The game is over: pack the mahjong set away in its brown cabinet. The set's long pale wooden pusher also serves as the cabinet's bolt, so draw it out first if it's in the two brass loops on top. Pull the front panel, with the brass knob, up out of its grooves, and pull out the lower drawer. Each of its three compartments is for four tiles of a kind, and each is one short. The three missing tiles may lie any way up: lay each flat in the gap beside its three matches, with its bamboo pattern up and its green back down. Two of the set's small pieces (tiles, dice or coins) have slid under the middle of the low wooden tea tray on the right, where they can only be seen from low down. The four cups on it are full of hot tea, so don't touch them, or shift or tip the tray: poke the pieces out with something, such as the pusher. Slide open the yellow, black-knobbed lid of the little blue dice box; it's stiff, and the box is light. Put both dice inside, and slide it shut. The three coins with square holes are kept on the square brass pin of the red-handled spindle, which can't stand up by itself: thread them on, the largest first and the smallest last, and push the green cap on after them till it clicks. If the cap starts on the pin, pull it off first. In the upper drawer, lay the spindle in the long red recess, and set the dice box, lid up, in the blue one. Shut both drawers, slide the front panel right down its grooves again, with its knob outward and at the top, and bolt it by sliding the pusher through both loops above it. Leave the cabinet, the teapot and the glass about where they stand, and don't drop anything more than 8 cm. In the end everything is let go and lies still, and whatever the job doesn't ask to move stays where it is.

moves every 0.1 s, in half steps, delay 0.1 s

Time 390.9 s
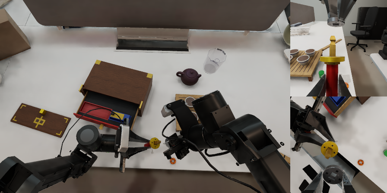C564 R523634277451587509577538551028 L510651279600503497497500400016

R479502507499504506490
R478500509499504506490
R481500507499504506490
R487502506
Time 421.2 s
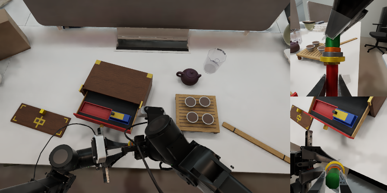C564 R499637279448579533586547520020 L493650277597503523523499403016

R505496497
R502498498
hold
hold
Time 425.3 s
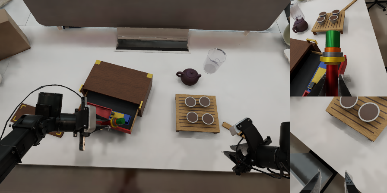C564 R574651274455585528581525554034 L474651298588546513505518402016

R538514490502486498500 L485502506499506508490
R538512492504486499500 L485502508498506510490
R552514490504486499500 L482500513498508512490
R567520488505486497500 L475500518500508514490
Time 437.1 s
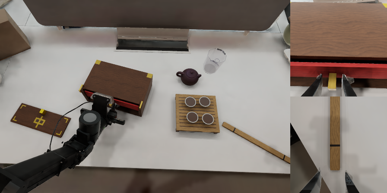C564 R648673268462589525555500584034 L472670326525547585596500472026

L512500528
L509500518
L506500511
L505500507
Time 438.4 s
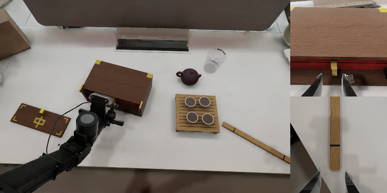C564 R648673268462589525555500584034 L470667322526546585596500471026

L489448464511500498500
L496484487
L499510496
L500506498
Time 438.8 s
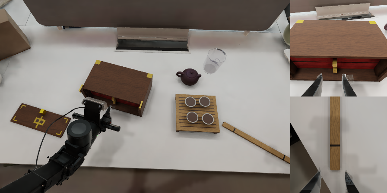C564 R648673268462589525555500584034 L469658317526540588596500471026

L500504498
L500504498
L500504498
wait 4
L469506501487502504511
L441512505472502508511
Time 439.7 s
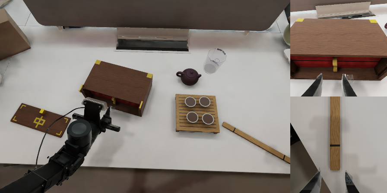C564 R648673268462589525555500584034 L468659316526542587596500471028

L453506505477500506506
L458510499476504508500
L445512500470504509500
L451506500477502506500
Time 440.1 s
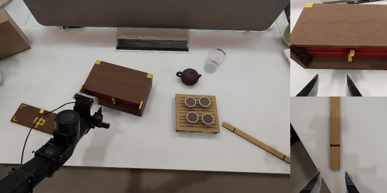C564 R648673268462589525555500584034 L457661318523557579596500472036

L452508498475504506500
L443510499468506509500
L455508501477502506500
L457516493473504506500
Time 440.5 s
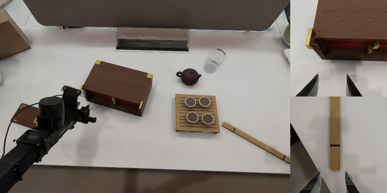C564 R648673268462589525555500584034 L446662319519570569596501473036

L446514498468504507500
L454508499477502506500
L456512495474504508500
L446514498468504507500
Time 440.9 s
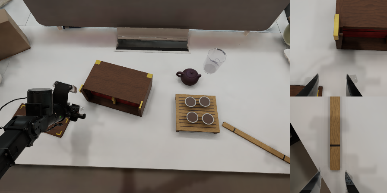C564 R648673268462589525555500584034 L437664319515580558596501473036

L454510497475502506500
L453512491473502506500
L444510495468504507500
L452508495475502506500
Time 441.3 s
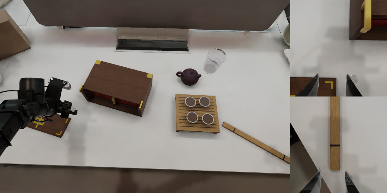C564 R648673268462589525555500584034 L426666320511590541596501471036

L453510491472502508500
L442510495466502509500
L452508495475500506500
L454510487475500506500
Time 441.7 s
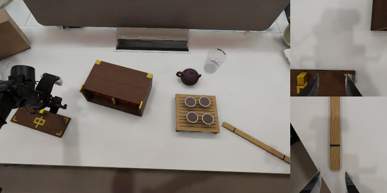C564 R648673268462589525555500584034 L416668321506597525596501472036

L457504493475502504500
L453508493475502506500
L468506487481500503500
L477502490485502504500
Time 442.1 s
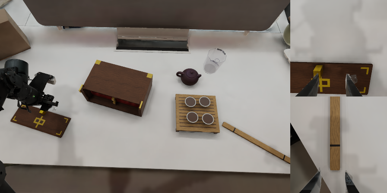C564 R648673268462589525555500584034 L407670321502599512596501471036

L479500495486502502500
L475502492486500502500
L480502489488500502500
L483500491489500502500
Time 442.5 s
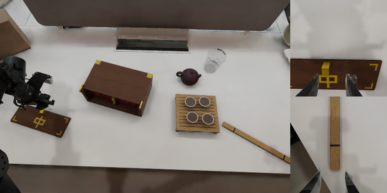C564 R648673268462589525555500584034 L403670321501600504596501471036

L485500494489500502500
L485502494490500500500
L485502492490500500500
L489500492492500501500
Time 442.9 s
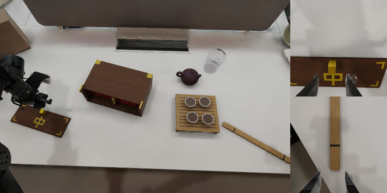C564 R648673268462589525555500584034 L400671321499600500596501471036

L495498491494500501500
L499498492
L501498494
L501498494
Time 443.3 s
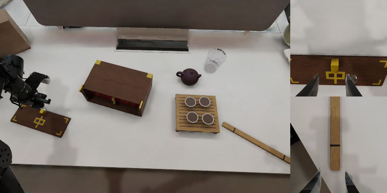C564 R648673268462589525555500584034 L398671321498600498596501471036

L501498494
L501498496
hold
hold
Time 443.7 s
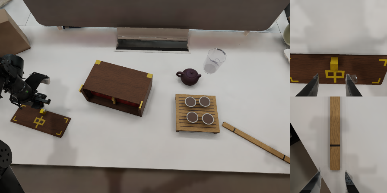C564 R648673268462589525555500584034 L399670320498600497596501471036

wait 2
R498514502503498507500 L499530496488500502492
R493526505508498511500 L497560491477500504492
R491530507510498514500 L498564486475500506500
R491534509512500516500 L498540489485500506500
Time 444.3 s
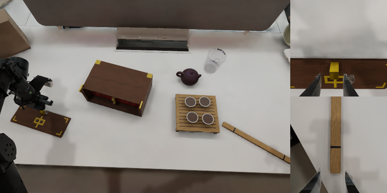C564 R647675268458587526554500584034 L398678319497599487595499470029

R490540511513498518500 L499520496
R491538509510500514500 L500514500
R491528509505500505500 L498512498
R494516509 L500506500
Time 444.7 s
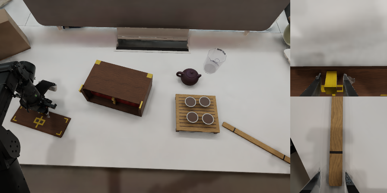C564 R645682269451582530554501584034 L398683318495598483595499469029

R497512508
R497508508 L500500500502498500472
R497504506 L500500500502498500472
R499502506 L500500500500498500486
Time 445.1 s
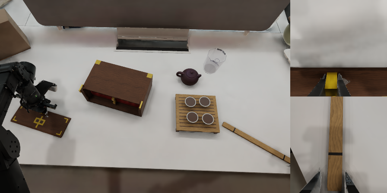C564 R645684269452582530553500585034 L398683318495598483595499469014

R499500504 L498500500500498500488
R499500504 L500500500500498500488
R499500504 L500500500500498500488
R499500504502502502466
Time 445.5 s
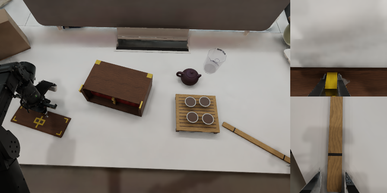C564 R645684270451582531553500585034 L398683318495599484595500470014

R500502502502500502466
R500502500500500502481
R500502500500500502482
R500502500502500500482
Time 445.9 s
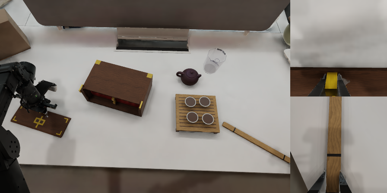C564 R645684270451581531554500584020 L398683318495599484595500470014

R498502500
L500478500
L500460500
L501458496
